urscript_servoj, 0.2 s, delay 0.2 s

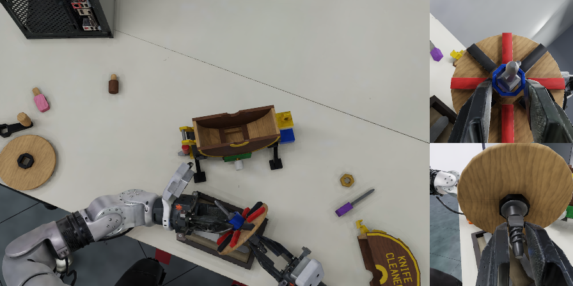R joints -14 -68 57 -5 61 -43 39, 212 -74 104, 34 94 3, 94 -33 -8, 12. L joints -19 44 -37 -7 -82 15 -43, 229 -14 119, 20 -96 20, -69 0 72, 27. Camera 105 -38 942, 28 11 -95, 37 -93 0
servoj([-0.2485, -1.1801, 0.9866, -0.0813, 1.0572, -0.7431, 0.6878]) # right
rq_move(217) # right
servoj([-0.3386, 0.7693, -0.6488, -0.1281, -1.4248, 0.2613, -0.7562]) # left
rq_move(171) # left

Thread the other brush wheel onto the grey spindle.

rq_move(255) # right
servoj([-0.3030, 0.8137, -0.6321, -0.1225, -1.4278, 0.2526, -0.8136]) # left
rq_move(138) # left
